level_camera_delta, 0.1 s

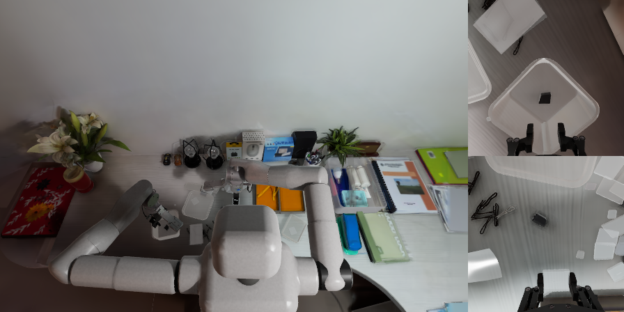R 8 1160 544, -1 100 0, 6 0 100, 34. L -339 1139 436, 0 100 0, -55 0 -84, 34. Camera 1234, 0 82 57, 100 0 0

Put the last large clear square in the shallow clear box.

R504500500500500500488 L500500500500500500501
